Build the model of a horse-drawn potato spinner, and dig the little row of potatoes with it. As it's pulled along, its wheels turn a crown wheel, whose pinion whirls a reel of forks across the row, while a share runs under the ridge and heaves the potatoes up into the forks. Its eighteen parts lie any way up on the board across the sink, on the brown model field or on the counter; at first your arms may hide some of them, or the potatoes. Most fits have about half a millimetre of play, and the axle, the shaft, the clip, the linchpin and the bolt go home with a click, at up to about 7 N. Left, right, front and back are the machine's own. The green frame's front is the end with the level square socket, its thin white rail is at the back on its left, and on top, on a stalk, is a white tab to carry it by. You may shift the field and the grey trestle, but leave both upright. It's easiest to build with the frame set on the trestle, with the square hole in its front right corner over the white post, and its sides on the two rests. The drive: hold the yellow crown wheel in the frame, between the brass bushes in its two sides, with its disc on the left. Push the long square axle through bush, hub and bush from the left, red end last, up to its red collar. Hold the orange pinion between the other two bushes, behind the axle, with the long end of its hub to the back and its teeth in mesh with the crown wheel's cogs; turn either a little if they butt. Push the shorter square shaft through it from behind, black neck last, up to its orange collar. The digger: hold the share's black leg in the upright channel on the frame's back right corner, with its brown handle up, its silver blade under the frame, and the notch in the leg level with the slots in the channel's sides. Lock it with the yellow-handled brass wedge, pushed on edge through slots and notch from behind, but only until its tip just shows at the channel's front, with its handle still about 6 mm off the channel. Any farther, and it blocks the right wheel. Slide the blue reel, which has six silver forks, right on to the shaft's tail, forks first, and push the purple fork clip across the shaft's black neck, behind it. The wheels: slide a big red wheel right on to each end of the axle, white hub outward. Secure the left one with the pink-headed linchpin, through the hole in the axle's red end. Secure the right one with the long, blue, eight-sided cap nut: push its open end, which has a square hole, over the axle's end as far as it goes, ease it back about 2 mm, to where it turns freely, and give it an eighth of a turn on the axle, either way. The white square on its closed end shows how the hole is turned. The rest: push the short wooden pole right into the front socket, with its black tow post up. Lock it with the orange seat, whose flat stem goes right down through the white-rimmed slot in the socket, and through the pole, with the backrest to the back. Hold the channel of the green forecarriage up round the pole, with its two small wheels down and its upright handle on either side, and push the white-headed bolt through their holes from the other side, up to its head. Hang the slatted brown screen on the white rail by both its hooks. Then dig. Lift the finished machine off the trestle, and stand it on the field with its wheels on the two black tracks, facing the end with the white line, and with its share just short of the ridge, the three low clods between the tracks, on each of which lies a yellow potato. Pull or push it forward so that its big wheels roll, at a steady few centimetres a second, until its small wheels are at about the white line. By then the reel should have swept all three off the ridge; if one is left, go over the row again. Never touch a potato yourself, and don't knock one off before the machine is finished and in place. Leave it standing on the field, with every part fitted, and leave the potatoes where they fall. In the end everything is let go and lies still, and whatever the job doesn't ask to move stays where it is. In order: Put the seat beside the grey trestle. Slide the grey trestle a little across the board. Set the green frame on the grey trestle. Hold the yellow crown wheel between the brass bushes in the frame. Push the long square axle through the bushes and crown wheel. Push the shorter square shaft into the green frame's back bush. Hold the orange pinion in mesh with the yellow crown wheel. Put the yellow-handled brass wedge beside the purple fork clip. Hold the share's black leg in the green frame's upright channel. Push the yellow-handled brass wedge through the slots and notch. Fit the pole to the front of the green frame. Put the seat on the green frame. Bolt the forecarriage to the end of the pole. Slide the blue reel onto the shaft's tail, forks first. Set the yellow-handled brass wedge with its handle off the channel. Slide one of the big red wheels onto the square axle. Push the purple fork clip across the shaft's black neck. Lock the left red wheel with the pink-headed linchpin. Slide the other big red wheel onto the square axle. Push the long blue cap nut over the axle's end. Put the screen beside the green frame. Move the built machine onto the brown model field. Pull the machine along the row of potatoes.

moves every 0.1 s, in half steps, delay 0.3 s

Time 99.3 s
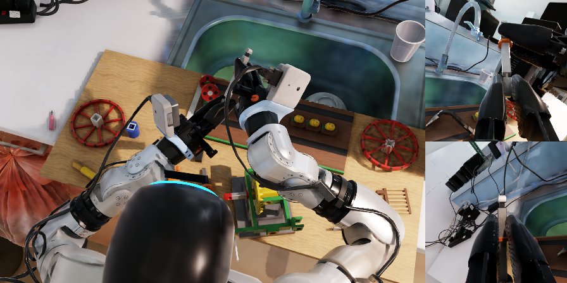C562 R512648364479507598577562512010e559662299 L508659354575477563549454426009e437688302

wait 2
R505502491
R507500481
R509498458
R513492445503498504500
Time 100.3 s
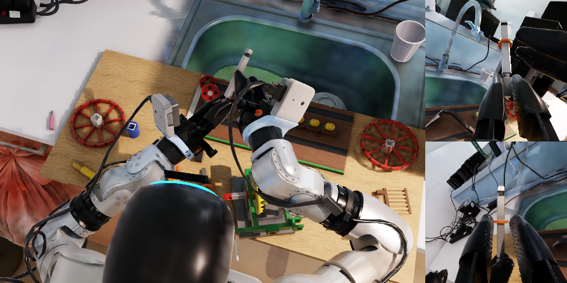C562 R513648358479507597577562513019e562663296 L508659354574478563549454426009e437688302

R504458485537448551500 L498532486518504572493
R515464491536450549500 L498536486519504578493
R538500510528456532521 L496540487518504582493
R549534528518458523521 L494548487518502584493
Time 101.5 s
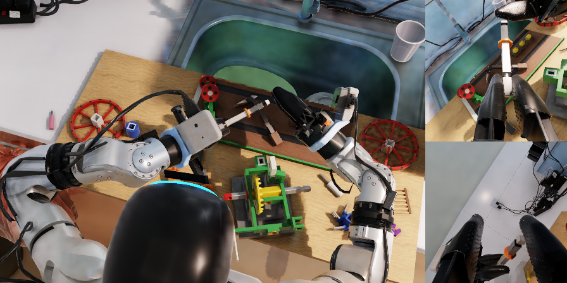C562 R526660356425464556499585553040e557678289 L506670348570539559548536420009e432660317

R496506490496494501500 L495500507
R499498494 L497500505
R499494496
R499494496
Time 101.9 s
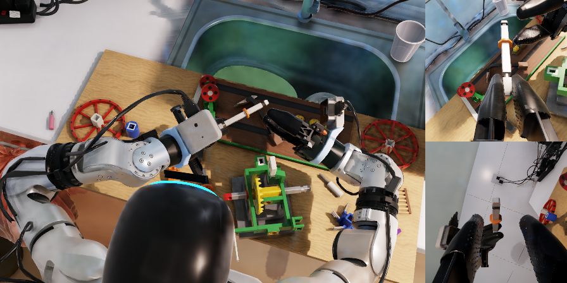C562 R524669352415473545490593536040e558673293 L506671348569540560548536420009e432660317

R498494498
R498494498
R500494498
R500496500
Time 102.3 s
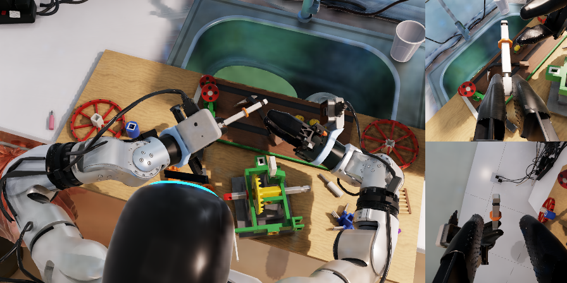C562 R524670352414474545490593535040e558673293 L505671349569540560549536420009e432661317

hold
hold
hold
hold
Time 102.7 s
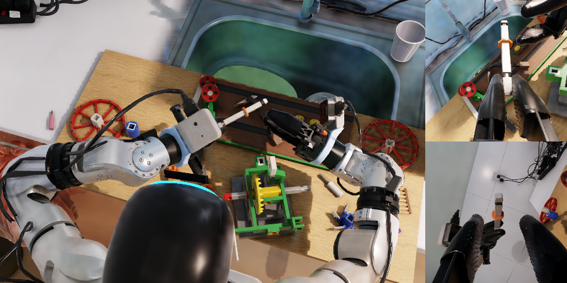C562 R524669352414473544489593536040e558673293 L505671349569540560549536421009e432661317

R496500503500500500489
R490498504500500500489
R479494508500498500494
R473488510
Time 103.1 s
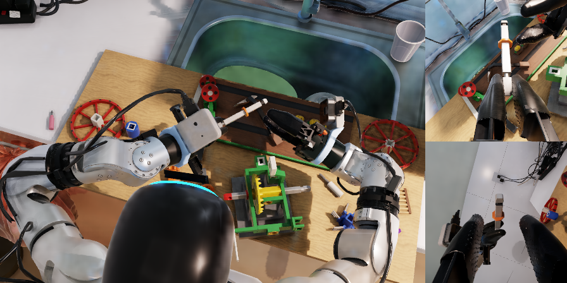C562 R524669352414473544489593536037e558673294 L505671349569540561549536421009e432661317

R481488507
R483488507
R483488507
R481490507
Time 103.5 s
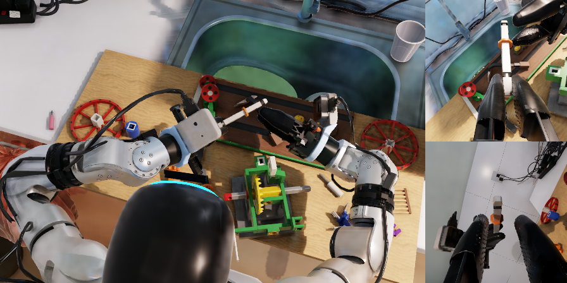C562 R521668353414474543489593535029e557673295 L505671349569540561549536421009e432661317

R487490506
R487490508
R485490509
R485490509
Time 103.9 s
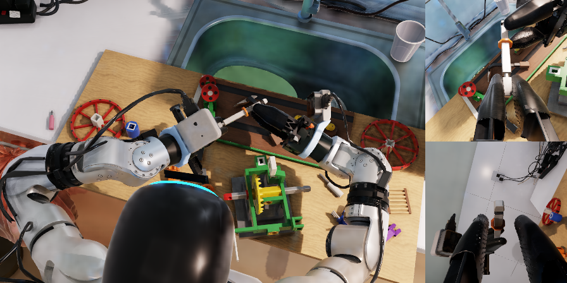C562 R518668354414474543489593535029e556674295 L505671349569540561549536421009e432661317

R489490506
R495492505502500502471
R496492503502500502471
R498496502502500502486
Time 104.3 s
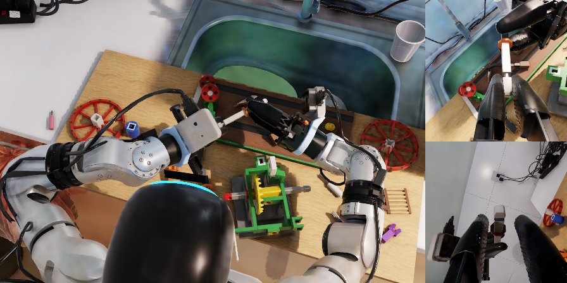C562 R516667355414474543489593535029e554674296 L505671349569540561549536421009e432661317

R498500502500502500492
R498500502500502500492
R498500500500500500492
hold
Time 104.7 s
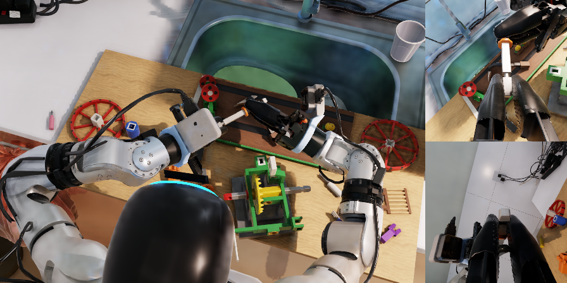C562 R515666355414473543488593535009e554674297 L505671349569540561549536421009e432661317

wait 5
L502500500498500500514
L502500500498500500512
L502502498498500500508
hold
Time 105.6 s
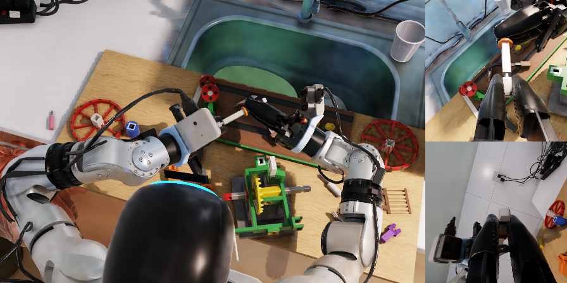C562 R515666356414473543489593536009e554674297 L505671349569540561549536421010e432660317

hold
hold
L493496493
L484492486
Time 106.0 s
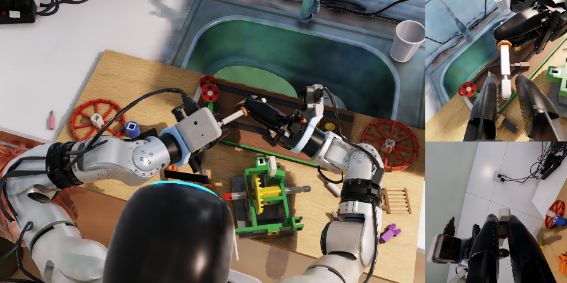C562 R515666356414473543488593535009e554674297 L505670349569540561549536421019e432660317

L469482475502502502500
L462476464
R534486496504502497492 L467480457507516515500
R566472493507506495492 L476486455510526527500
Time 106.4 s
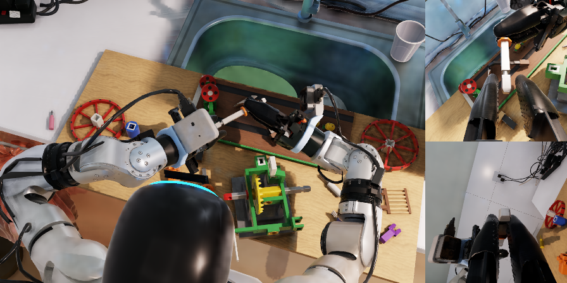C562 R515666356414473543488593535009e554674297 L503670348568541561549536421019e430659316

R590460491509508492492 L486498462515538544500
R593454489509506492492 L489508467519546556500
R562472494503504495492 L488512476522548561500
R526496498 L487514480523546563500
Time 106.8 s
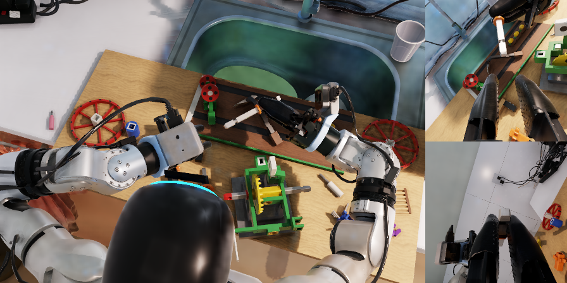C562 R523663355414474544492592539009e557671296 L498667340570546555535544418019e425653312

R504506499 L488514490521546564532
R502500500 L488516498519546564532
L487522508517550564518
L484526517515550564500
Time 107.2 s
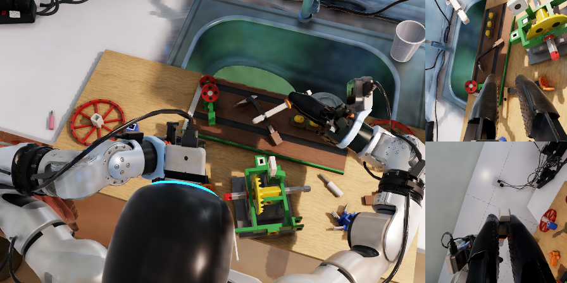C562 R532658354415475545495591541009e561663296 L497668334565564540489560421025e427646314

L475544522515550564500
L469560521515552564500
L463576520513554565500
L459582521514556563500
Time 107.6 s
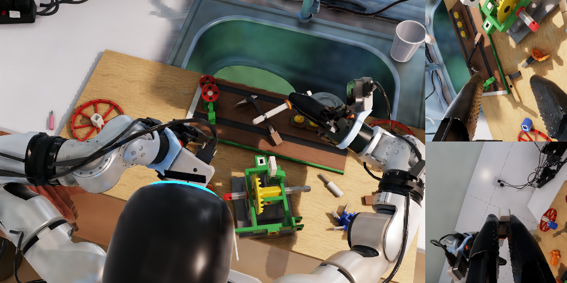C562 R532658354415475545495591541009e561663296 L496670333551581529448556436050e430639314

L455586522514556563500
L455586520512556563500
L458580517512554561500
L459576519511550557500
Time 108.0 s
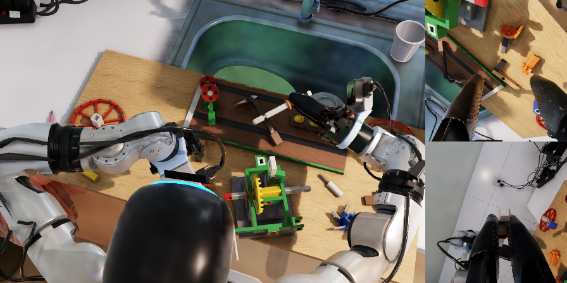C562 R532658354415475546495591541009e561663296 L490684336523595522410530467050e433640317

L470548513508532535500
Re506490497 L481522509505514517500e509494503
Re506490497 L493504505e502488500
R498504500 L496502503
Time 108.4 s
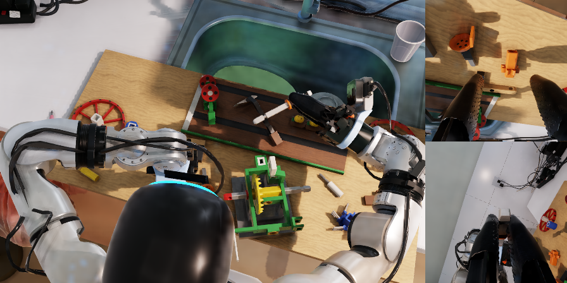C562 R532658354415475546495591541009e561663296 L483698338498597525400498501050e438643321

R496504501
hold
hold
L498506502500498498488
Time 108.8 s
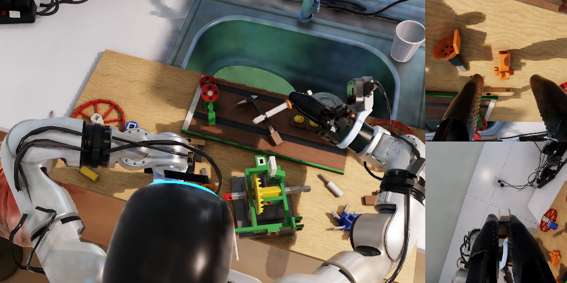C562 R532658354415474545495591541009e562662296 L482699338494596527400493505050e439642321

L498512502500500498488
L499526506500500498493
L498532511
L497524509
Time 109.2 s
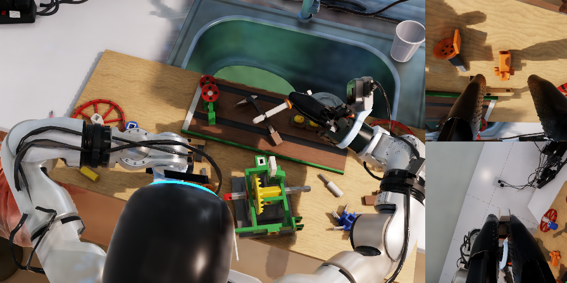C562 R532658354415474546495591541009e562662296 L482700338495596526400494504042e439643322

L499520508
L499520506
L499522506
L499516506
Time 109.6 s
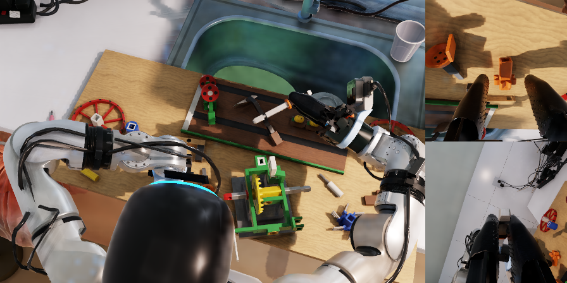C562 R532658354415474546495591541009e562662296 L481704339496597526400494504038e439645322

L499514506
L499516504
L499516504
L501514504
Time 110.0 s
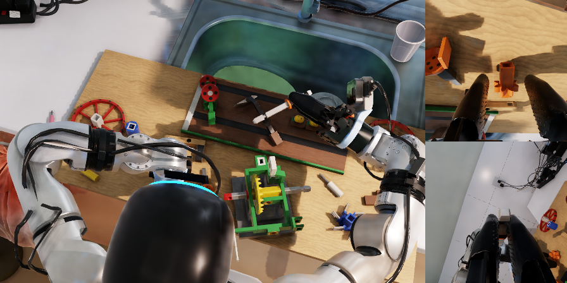C562 R532658354415475546495591541009e562662296 L481708340496597526400494504038e440647322

L500508502500502500462
L500504500500502500462
L500502500500502500478
L498502500500500500487
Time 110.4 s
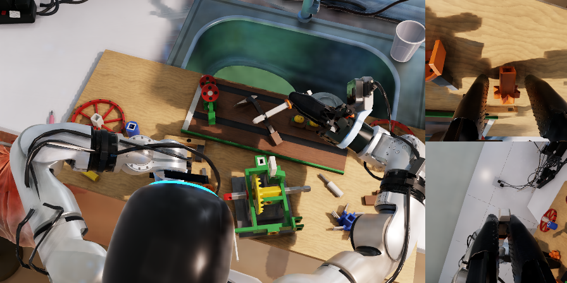C562 R532658354415475546495591541009e562662296 L481710341496597526400494504031e440648323

L498502500500500500487
L500500500500500500487
L498502500
L498502500
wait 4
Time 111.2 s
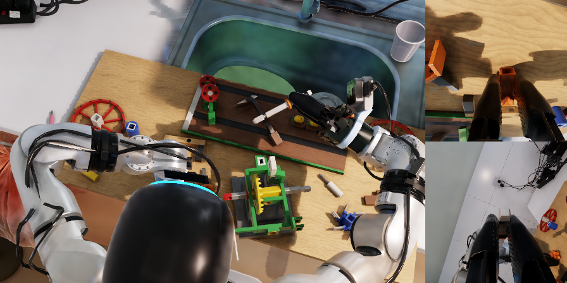C562 R532658354415475546495591541009e562662296 L481710341496596526400495504014e440648323

L500490498
L500480498
L503456495
L511436494497500496490
L534424482497498492490
L554422469496494488490
L579422453495488483490
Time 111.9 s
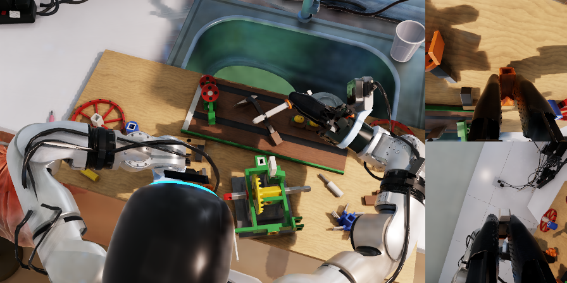C562 R532658354415475546495591541009e562662296 L481706342495596527400494503015e440646322

L594424444492484479490
L600426441491484479490e573448502
L598424443491484481490e578440493
L583438450490486486490
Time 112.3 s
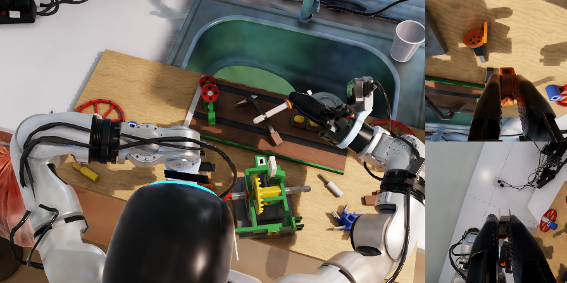C562 R532658354415475546495591541009e562662296 L488695338499597525400499500014e443640323

L572452456488488490490
L565454463490492491490
L543466477495494493490
L545488476490496491490e532480485
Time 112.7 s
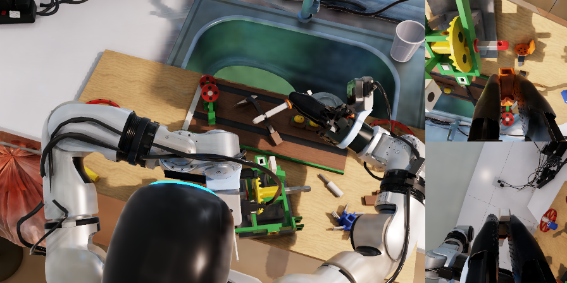C562 R532658354415475546495591541009e562662296 L506683328507597522401509494015e457632323

L552504471486498490490e538486486
L554512471487498492490
L539518479487498492490
L528520487489498494490
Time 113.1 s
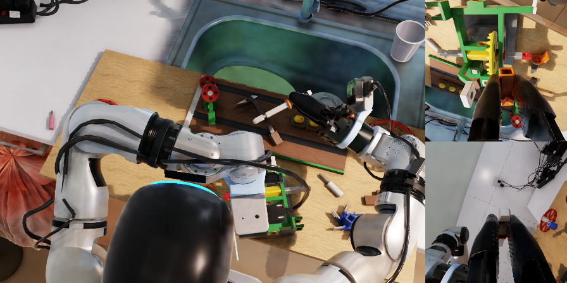C562 R532658354415475546495591541009e562662296 L516678321511598517401513491015e465629321

L521522491491498495490
L519518493493498495490
L515512493493498497490
L513510494495500497490
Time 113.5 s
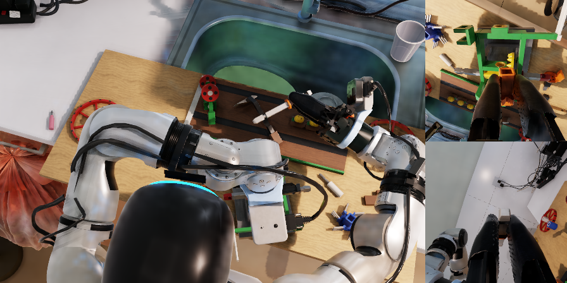C562 R532658354415475546495591541009e562662296 L523681318515598510402515490015e471630320

L513508494495500497490
L511510494
L513510494495500497490
L510506496
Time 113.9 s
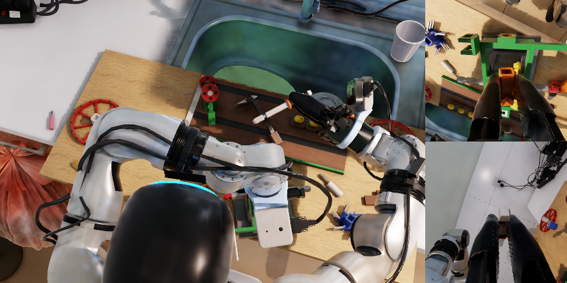C562 R532658354415475546495591541009e562662296 L525685316516599505402517489015e473632321

L508500499
L504496499
L504496499
L504496499
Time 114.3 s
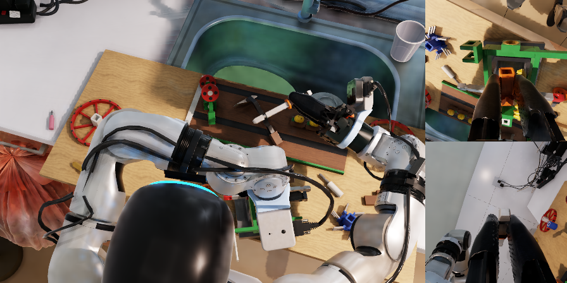C562 R532658354415475546495591541009e562662296 L526687315517598503402517489015e474634321

L504496499
L504496499
L502498498
hold
hold
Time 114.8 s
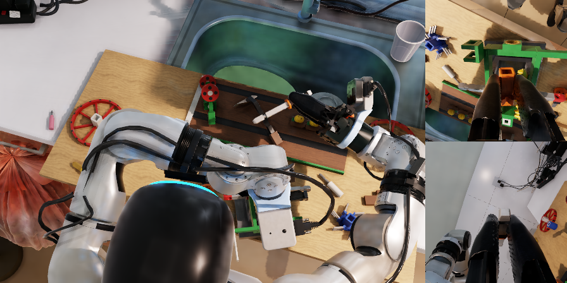C562 R532658354415475546495591541009e562662296 L527687315517598503402517489015e474634321

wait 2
R500498490505498479492
R499496480512498460492
R498498474515496445492
R494494473517496444492
R497498484510498464492
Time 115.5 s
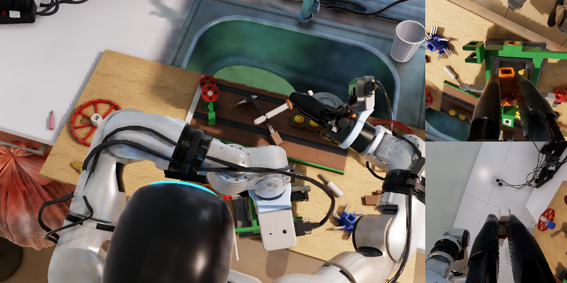C562 R533657353413479545501590543009e563661295 L527687315518598503402518489015e474634321

R495496493506498485492
hold
hold
R502496502
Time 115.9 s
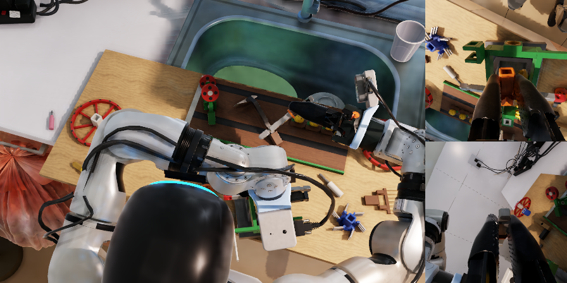C562 R532657349409501542524584550009e567657291 L527687315518598503402518489015e474634321

R502496502
R502496500
R500496500
hold
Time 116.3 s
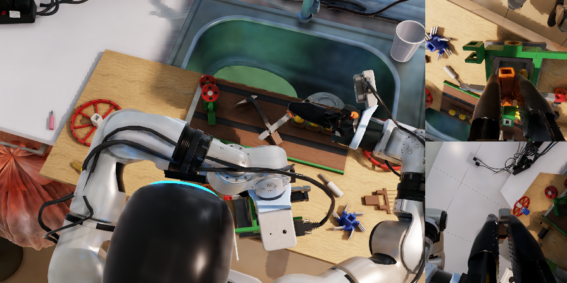C562 R532658349409502542525583549009e567657291 L527687315518598503402518489015e474634321

hold
hold
R501496506511498480492
R502494512522498462492
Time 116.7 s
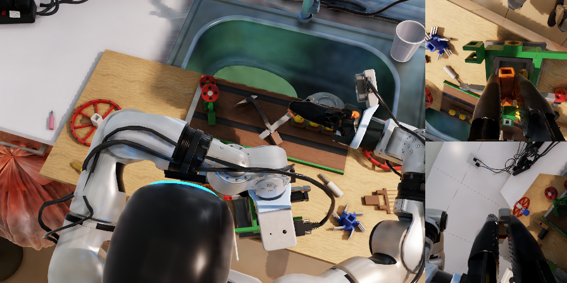C562 R532657349409501542525583550009e567657291 L527687315518598503402518489015e474634321

R503498516530498448492
R505502517530498446492
R504504512518498463492
R505508505507500483492
R504510501
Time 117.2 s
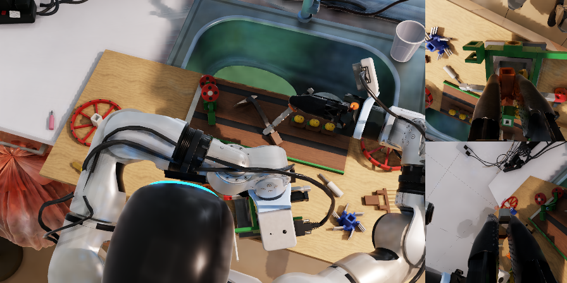C562 R532655351410515542540569561009e567653292 L527687315518598503402518489015e474634321

R502504502
R502504502
R502504502
R502504502
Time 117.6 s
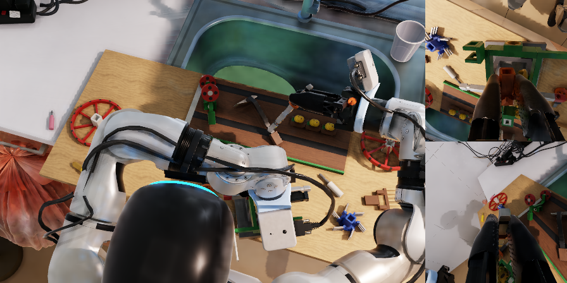C562 R533655352412522542546560565009e566651293 L527687315518598503402518489015e474634321

R502504500
hold
hold
hold
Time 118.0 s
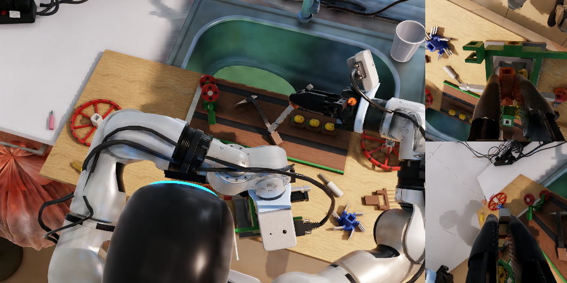C562 R533655352412522543547560565009e566651293 L527687315518598503402518489015e474634321

hold
R506506499509498494492
R512514496521498491492
R523530490541496477492
R530538487558494468492
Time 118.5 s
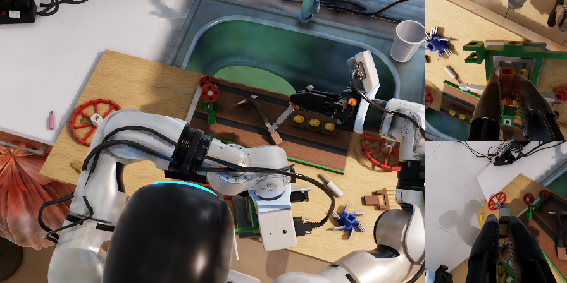C562 R533656352412522543547559565009e567651292 L527687315518598503402518489015e474634321

R540540481568492454492
R545540476568494446492
R554542471563496437492
R558544468560500431492
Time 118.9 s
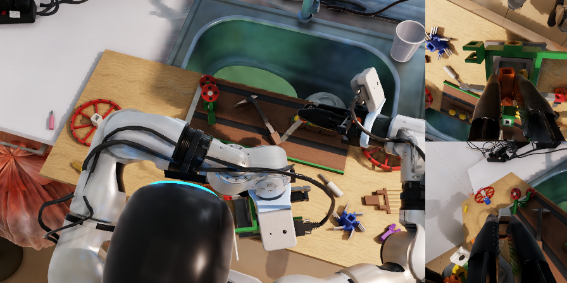C562 R537663350414525546552543574009e569655287 L527687315518598503402518489015e474634321

R568544469553504426492
R572544468546508424492
R578538467540510423492
R581536464534512422492
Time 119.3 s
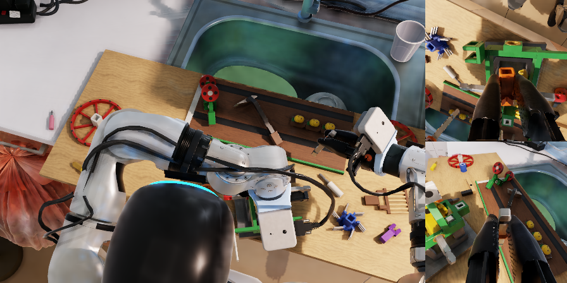C562 R549677343427540555557491582009e572658273 L527687315518598503402518489015e474634321

R583526462531510418492e495438446
R583522460527510417492e492432453
R576510459525506417492
R573498462527504419492
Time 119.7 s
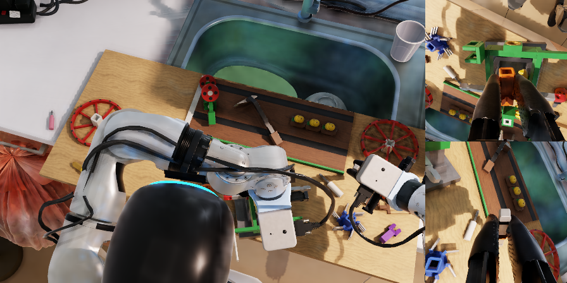C562 R564688334455558568548451573009e572654260 L527687315518598503402518489015e474634321

R565480465527494415492
R561476462526490413492
R531480456523476419492
R505484455521464428492
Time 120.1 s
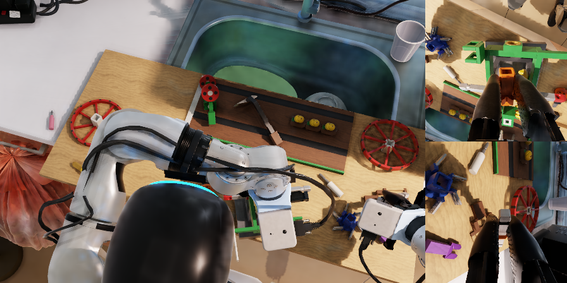C562 R577695324484566574525430567009e571645252 L527687315518598503402518489014e474634321

R467488447521448452492
R443492438518438475492
R429496423514430502492
R427498411511428520492e494510491
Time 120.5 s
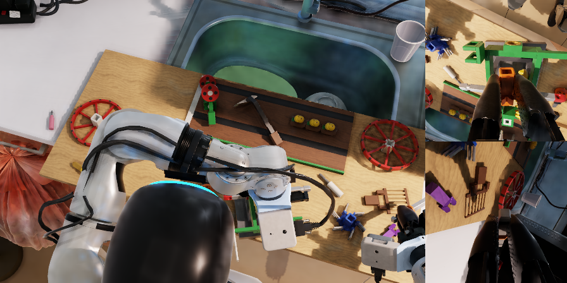C562 R582692316502555584476419554009e566648240 L527687315518598503402518489014e474634321

R423502403507430531492e500518498
R421506401505434534492
R410512407501436532492
R403514415501440530492
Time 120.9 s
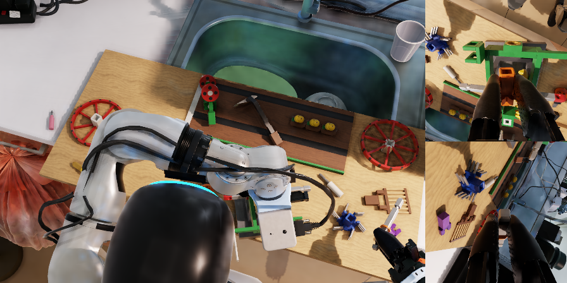C562 R570690307469545584458414530009e564648236 L527687315518598503402518489014e474634321

R395514426501442530492
R392514433505446528492
R399516450504458522492
R405516463501470518492e498504498
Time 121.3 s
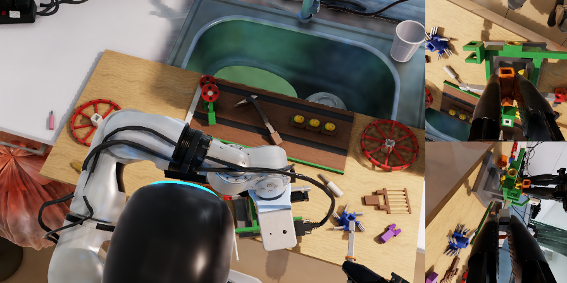C562 R551689292427528562469405507009e564652237 L527687315518598503402518489014e474634321

R416516481498484511492e498502498
R426516496497496507492
R453510500497502507492
R477504498497504505492
